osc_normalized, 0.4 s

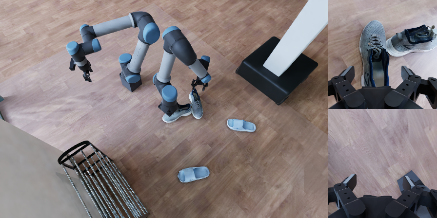R 329 -245 457, -3 2 -100, -67 -75 0, 85. L -298 331 167, 46 27 -85, 74 -64 20, 85. Camera 586 734 1582, -34 -31 -89, -68 73 0

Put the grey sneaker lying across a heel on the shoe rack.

[0.000, 0.000, 0.000, 0.000, 0.000, 0.000, -1.00, 0.106, 0.079, -0.262, 0.000, 0.000, 0.000, -1.00]
